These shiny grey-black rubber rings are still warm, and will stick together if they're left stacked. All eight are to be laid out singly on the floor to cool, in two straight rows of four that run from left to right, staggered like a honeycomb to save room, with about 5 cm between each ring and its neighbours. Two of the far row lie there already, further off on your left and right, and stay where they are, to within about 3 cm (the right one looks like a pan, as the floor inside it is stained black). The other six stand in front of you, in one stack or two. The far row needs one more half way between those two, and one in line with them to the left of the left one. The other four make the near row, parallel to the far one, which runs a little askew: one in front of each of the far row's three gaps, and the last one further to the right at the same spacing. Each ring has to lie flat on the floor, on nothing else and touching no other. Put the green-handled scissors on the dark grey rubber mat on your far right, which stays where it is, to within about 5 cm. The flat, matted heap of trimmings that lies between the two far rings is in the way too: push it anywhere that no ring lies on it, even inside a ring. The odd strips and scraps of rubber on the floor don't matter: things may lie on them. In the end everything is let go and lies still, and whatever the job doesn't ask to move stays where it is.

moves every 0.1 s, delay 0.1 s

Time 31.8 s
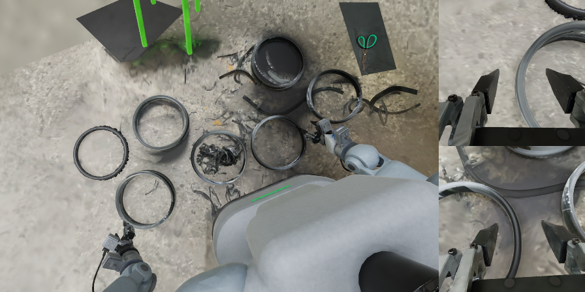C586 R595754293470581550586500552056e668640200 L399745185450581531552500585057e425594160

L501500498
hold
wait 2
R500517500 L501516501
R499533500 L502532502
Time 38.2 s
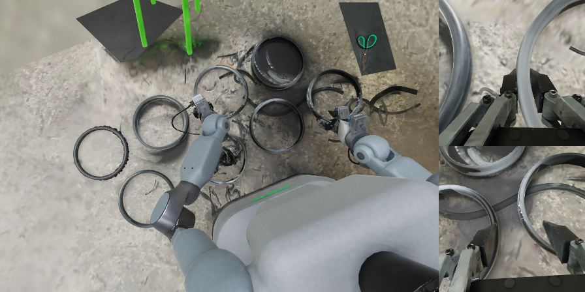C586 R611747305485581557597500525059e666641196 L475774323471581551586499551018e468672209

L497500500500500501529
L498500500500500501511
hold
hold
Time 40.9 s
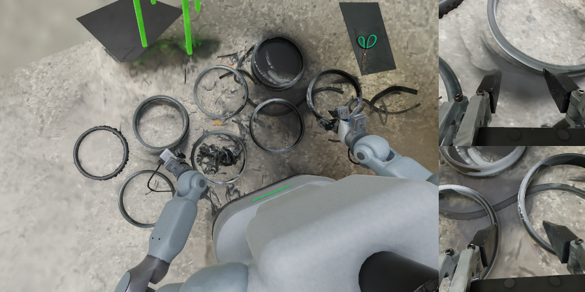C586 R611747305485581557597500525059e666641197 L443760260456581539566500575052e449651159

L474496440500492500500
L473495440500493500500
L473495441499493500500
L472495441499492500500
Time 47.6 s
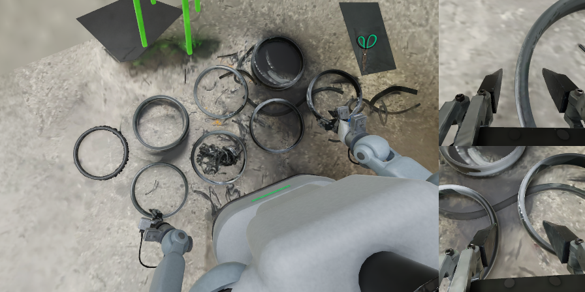C586 R611747305485581557597500525059e666641197 L419774192443581517527499596049e459636131

L501501497
L501501498
hold
L500489499
L500477499
L493463496
L489456492
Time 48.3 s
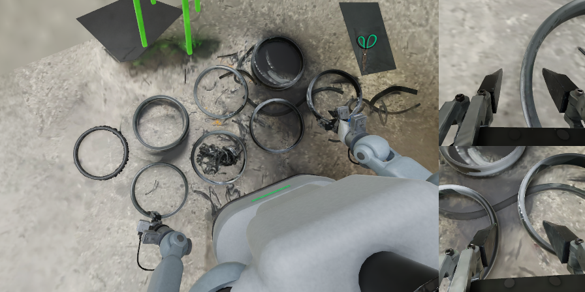C586 R611747305485581557597500525059e666641197 L418768189443581515527500596049e456630130

L483455487501501501508e485452492
L483458486501501500508e489452492
L485467485500500500508
L487473491500501500505
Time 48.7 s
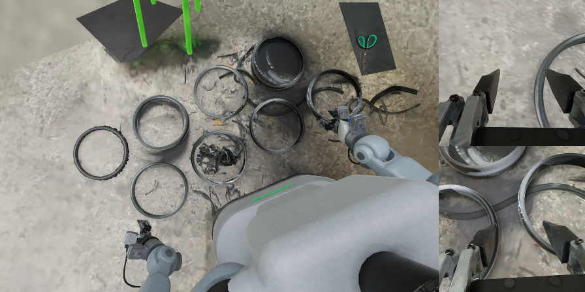C586 R611747305485581557597500525059e666641197 L411752183443581515527500596056e450612128

L494485496
L498494500e504496496
L501499502e505502496
hold
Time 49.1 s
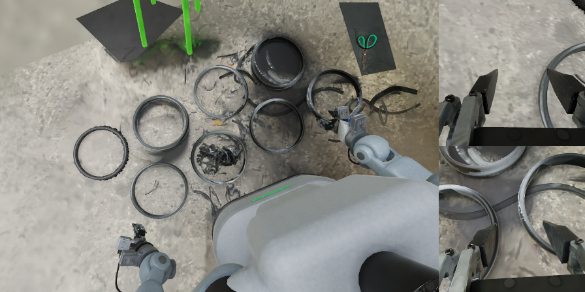C586 R611747305485581557597500525059e666641197 L409747181444581516527500596060e449605127

L499499502
L499499502
L500500502
hold
hold
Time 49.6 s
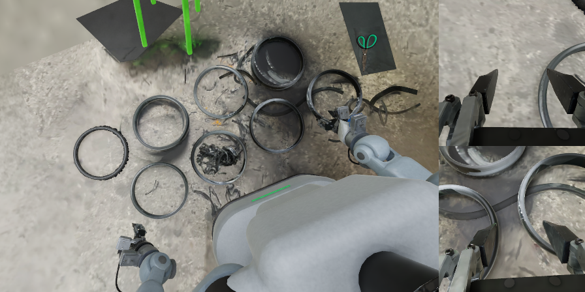C586 R611747305485581557597500525059e666641197 L409747181444581516527500596060e449605127

hold
hold
hold
hold
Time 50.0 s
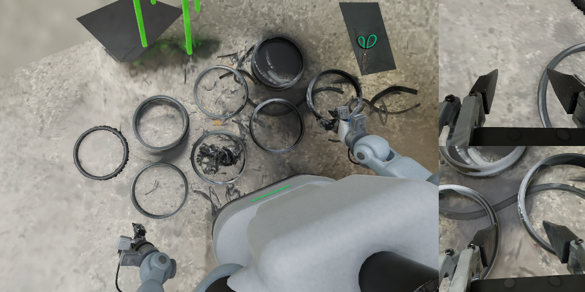C586 R611747305485581557597500525059e666641197 L409747181444581516527500596060e449605127

hold
hold
hold
hold
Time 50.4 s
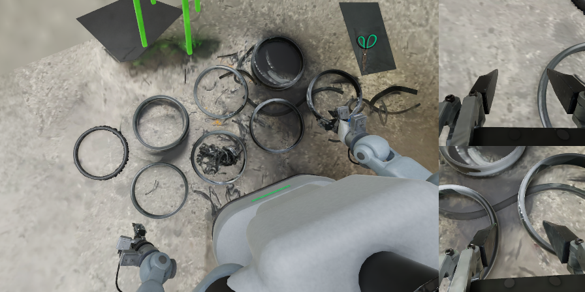C586 R611747305485581557597500525059e666641197 L409747181443581516527500596060e449605127

hold
hold
hold
hold
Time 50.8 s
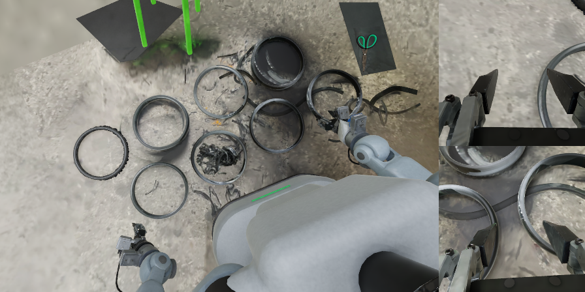C586 R611747305485581557597500525059e666641197 L409747181443581516527500596060e449605127

done
